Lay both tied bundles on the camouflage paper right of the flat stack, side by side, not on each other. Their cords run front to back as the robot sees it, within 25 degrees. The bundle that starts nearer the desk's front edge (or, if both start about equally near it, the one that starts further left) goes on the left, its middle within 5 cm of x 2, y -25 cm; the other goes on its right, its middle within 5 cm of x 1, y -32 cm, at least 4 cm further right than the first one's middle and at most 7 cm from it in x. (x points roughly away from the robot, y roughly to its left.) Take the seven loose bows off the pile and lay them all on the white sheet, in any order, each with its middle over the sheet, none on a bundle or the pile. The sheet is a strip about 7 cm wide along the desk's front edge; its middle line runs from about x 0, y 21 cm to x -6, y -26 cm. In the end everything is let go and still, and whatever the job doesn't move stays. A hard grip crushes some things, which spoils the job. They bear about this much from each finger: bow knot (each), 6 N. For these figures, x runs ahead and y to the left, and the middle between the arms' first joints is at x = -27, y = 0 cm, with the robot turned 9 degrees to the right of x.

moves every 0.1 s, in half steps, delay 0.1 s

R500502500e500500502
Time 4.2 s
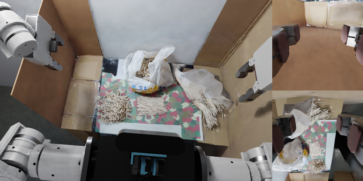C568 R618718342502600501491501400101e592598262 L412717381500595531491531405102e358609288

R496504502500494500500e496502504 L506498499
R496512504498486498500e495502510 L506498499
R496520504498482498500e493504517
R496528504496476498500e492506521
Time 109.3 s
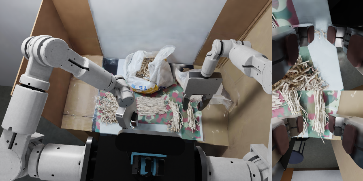C568 R581785340503597476600496493070e589620308 L498813317516596476463483409049e437639337

hold
L500500500500500500508
L500500500500500500515
hold
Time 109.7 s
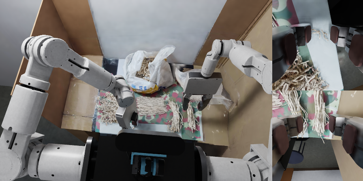C568 R581785340503597476600496493069e589620308 L498813317516596476463483409049e437639337

L500500500500500500507
hold
hold
L500500500500500500506
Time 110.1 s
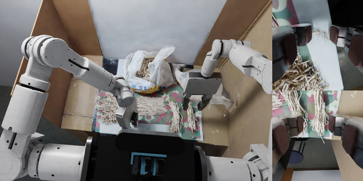C568 R581785340503597476600496493070e589620308 L498813317516596476463483409056e437639337

hold
hold
hold
hold
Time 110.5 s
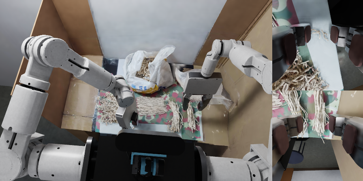C568 R581785340503597476600496493070e589620308 L498813317516596476463483409052e437639337

L500500500500500500507
hold
hold
L500500500500500500509
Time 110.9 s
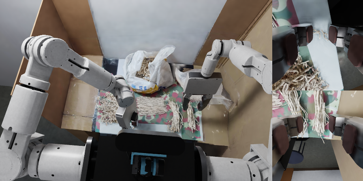C568 R581785340503597476600496493070e589620308 L498813317516596476463483409056e437639337

hold
hold
L500500500500500500506
hold
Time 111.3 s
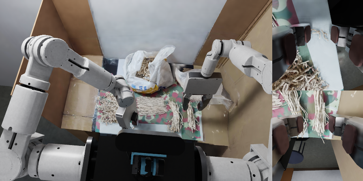C568 R581785340503597476600496493070e589620308 L498813317516596476463483409047e437639337

L500500500500500500507
hold
hold
L500500500500500500509
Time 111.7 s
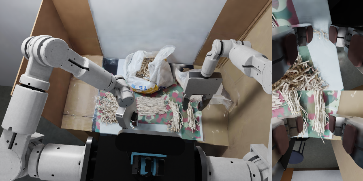C568 R581785340503597476600496493069e589620308 L498813317516596476463483409057e437639337

hold
hold
L500500500500500500505
hold
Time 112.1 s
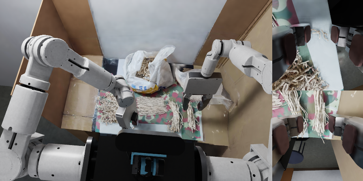C568 R581785340503597476600496493070e589620308 L498813317516596476463483409052e437639337

L500500500500500500506
hold
hold
L500500500500500500509
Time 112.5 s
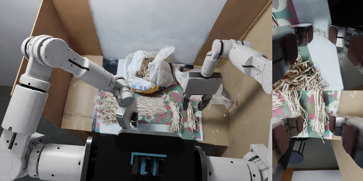C568 R581785340503597476600496493069e589620308 L498813317516596476463483409054e437639337

hold
hold
L500500500500500500508
hold
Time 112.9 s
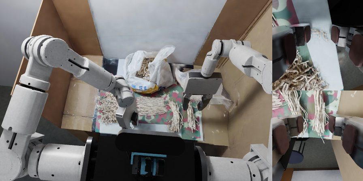C568 R581785340503597476600496493070e589620308 L498813317516596476463483409050e437639337

hold
L500500500500500500505
hold
L500500500500500500506
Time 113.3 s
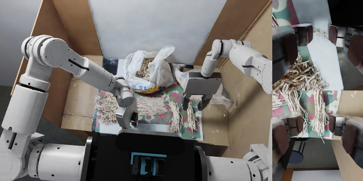C568 R581785340503597476600496493070e589620308 L498813317516596476463483409054e437639337

hold
hold
L500500500500500500510
L500482500
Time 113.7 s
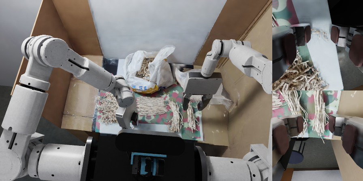C568 R581785340503597476600496493070e589620308 L498813316516596476463483409050e436637336

L500466500
L489418515502494502506
L476374530504488504500
L450390567509474509506
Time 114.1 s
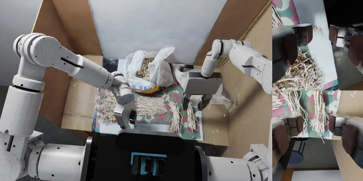C568 R581785340503597476600496493069e589620308 L494798319514596477467483407056e431629332

L424424591513462513500
L410464600515458517500
L407488604515458517508
L406498602515458517500
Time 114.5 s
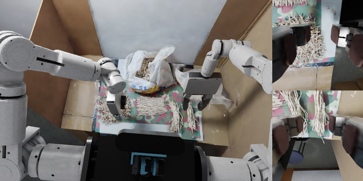C568 R581785340503597476600496493070e589620308 L477788338508599490497490401050e425617323

L408500598515458517500
L432520572511470513506e505508508
L454540548507482507500e506524526
L479542518502492502506
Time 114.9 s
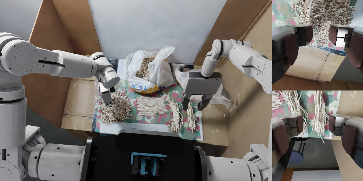C568 R581785340503597476600496493070e589620308 L462793355500600500522500402055e427617321

L492534505
L500518500
L502504498498500500508
hold
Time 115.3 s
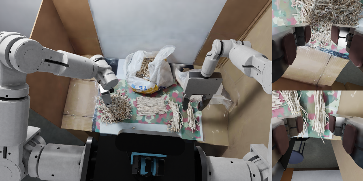C568 R581785340503597476600496493070e589620308 L461796354500600500522500403049e428619323

hold
L500500500500500500506
hold
L500500500500500500506
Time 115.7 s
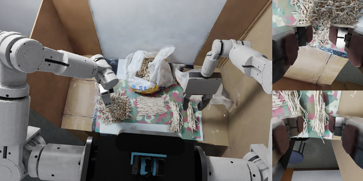C568 R581785340503597476600496493070e589620308 L461796354499600500522500403056e428619323

hold
hold
L500500500500500500508
hold
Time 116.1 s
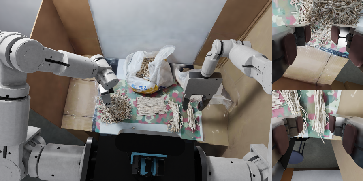C568 R581785340503597476600496493069e589620308 L461796354499600500522500403051e428619323

hold
L500500500500500500508
hold
hold
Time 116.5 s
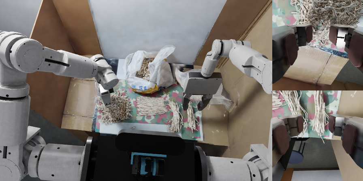C568 R581785340503597476600496493070e589620308 L461796354499600500522500403052e428619323

L500500500500500500505
hold
L500500500500500500506
hold
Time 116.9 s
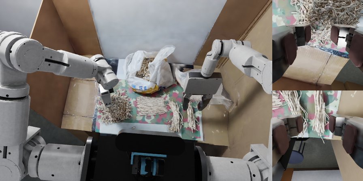C568 R581785340503597476600496493070e589620308 L461796354499600500522500403051e428619323

hold
L500500500500500500507
hold
hold
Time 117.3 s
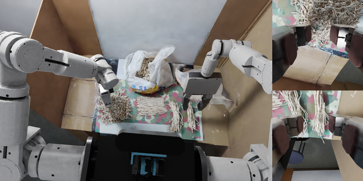C568 R581785340503597476600496493070e589620308 L461796354499600500522500403051e428619323

L500500500500500500509
hold
hold
L500500500500500500505
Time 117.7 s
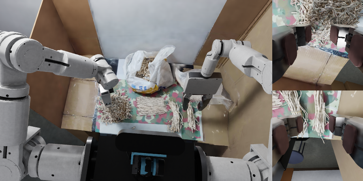C568 R581785340503597476600496493069e589620308 L461796354499600500522500403056e428619323

hold
L500500500500500500507
hold
hold
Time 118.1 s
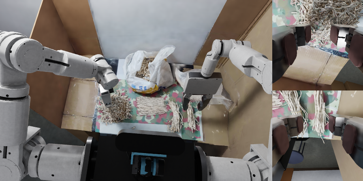C568 R581785340503597476600496493070e589620308 L461796354499600500522500403047e428619323

L500500500500500500508
hold
hold
L500500500500500500507
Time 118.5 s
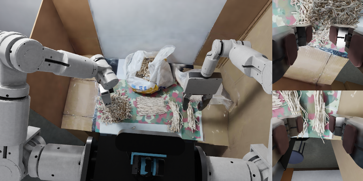C568 R581785340503597476600496493070e589620308 L461796354499600500522500403053e428619323

hold
hold
L500500500500500500505
hold
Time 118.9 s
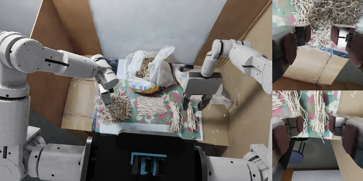C568 R581785340503597476600496493070e589620308 L461796354499600500522500403051e428619323

L500500500500500500507
hold
hold
L500500500500500500509
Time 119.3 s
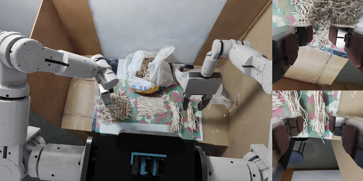C568 R581785340503597476600496493070e589620308 L461796354499600500522500403052e428619323

hold
hold
L500500500500500500505
hold
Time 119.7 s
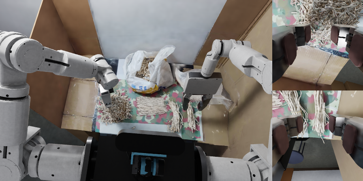C568 R581785340503597476600496493069e589620308 L461796354499600500522500403051e428619323

L500500500500500500506
hold
hold
L500500500500500500507
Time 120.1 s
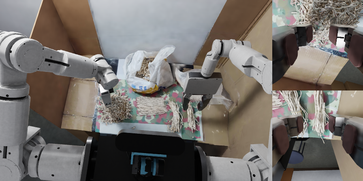C568 R581785340503597476600496493070e589620308 L461796354499600500522500403057e428619323

hold
hold
L500500500500500500509
hold
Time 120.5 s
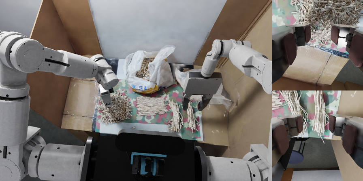C568 R581785340503597476600496493069e589620308 L461796354499600500522500403051e428619323

hold
hold
hold
L500500500500500500507
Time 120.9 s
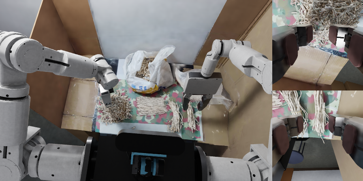C568 R581785340503597476600496493070e589620308 L461796355499600500522500403056e428619323

hold
hold
L500500500500500500510
hold
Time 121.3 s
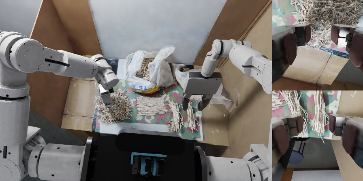C568 R581785340503597476600496493069e589620308 L461796355500600500522500403051e428619323

hold
hold
hold
L500500500500500500506
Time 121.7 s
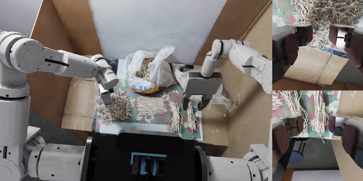C568 R581785340503597476600496493070e589620308 L461796355500600500522500403056e428619323

hold
hold
L500500500500500500509
hold
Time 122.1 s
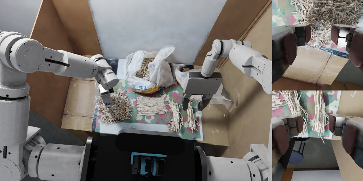C568 R581785340503597476600496493069e589620308 L461796355500600500522500403049e428619323

hold
L500500500500500500506
hold
L500500500500500500506
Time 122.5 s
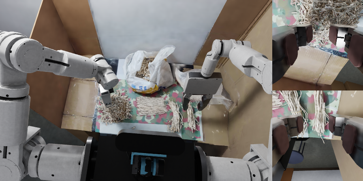C568 R581785340503597476600496493070e589620308 L461796355500600500522500403055e428619323

hold
hold
L500500500500500500508
hold
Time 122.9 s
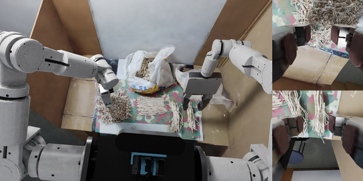C568 R581785340503597476600496493070e589620308 L461796355500600500522500403050e428619323

hold
L500500500500500500508
hold
hold
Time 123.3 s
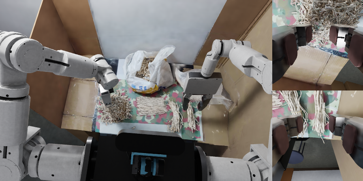C568 R581785340503597476600496493069e589620308 L461796355500600500522500403050e428619323

L500500500500500500506
hold
L500500500500500500505
hold
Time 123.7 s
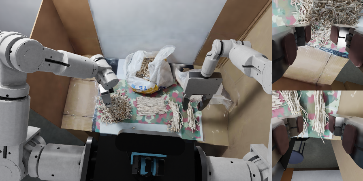C568 R581785340503597476600496493070e589620308 L461796355500600500522500403050e428619323

hold
L500500500500500500508
hold
hold
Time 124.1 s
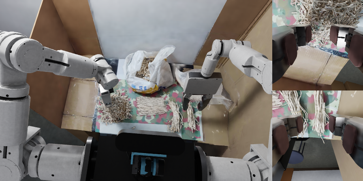C568 R581785340503597476600496493070e589620308 L461796355500600500522500403053e428619323

L500500500500500500507
hold
hold
hold
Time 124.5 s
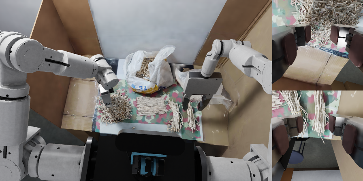C568 R581785340503597476600496493070e589620308 L461796355500600500522500403050e428619323

hold
L500500500500500500508
hold
hold
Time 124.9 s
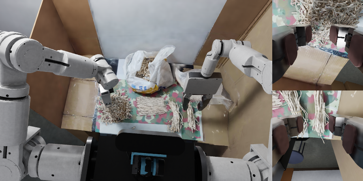C568 R581785340503597476600496493069e589620308 L461796355500600500522500403048e428619323

L500500500500500500508
hold
hold
hold
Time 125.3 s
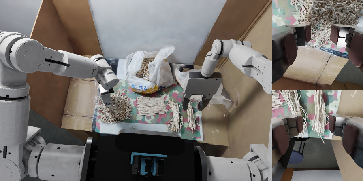C568 R581785340503597476600496493069e589620308 L461796355500600500522500403051e428619323

hold
L500500500500500500508
hold
hold
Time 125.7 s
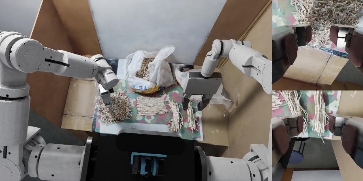C568 R581785340503597476600496493070e589620308 L461796355500600500522500403049e428619323

L500500500500500500508
hold
hold
L500500500500500500506
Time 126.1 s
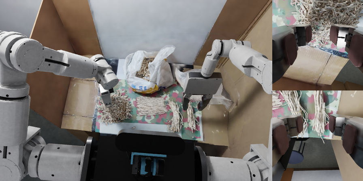C568 R581785340503597476600496493069e589620308 L461796355500600500522500403057e428619323

hold
hold
hold
hold
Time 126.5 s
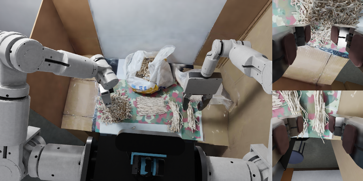C568 R581785340503597476600496493070e589620308 L461796355500600500522500403047e428619323

L500500500500500500507
hold
hold
L500500500500500500508
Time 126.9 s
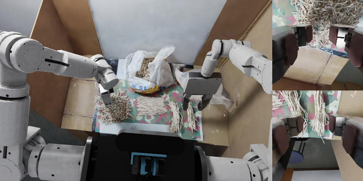C568 R581785340503597476600496493070e589620308 L461796355500600500522500403052e428619323

hold
hold
hold
hold
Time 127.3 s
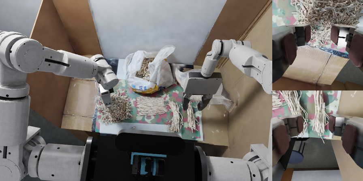C568 R581785340503597476600496493070e589620308 L461796355500600500522500403047e428619323

L500500500500500500506
hold
hold
L500500500500500500509
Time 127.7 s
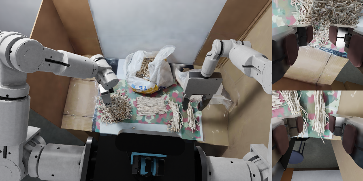C568 R581785340503597476600496493069e589620308 L461796355500600500522500403056e428619323

hold
hold
L500500500500500500507
hold
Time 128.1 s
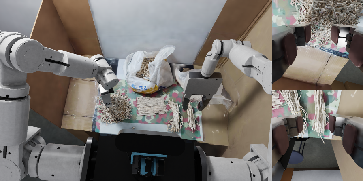C568 R581785340503597476600496493070e589620308 L461796355500600500522500403048e428619323

L500500500500500500505
hold
hold
L500500500500500500508
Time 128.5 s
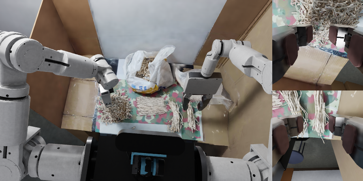C568 R581785340503597476600496493070e589620308 L461796355500600500522500403054e428619323

hold
hold
L500500498500500500507
hold
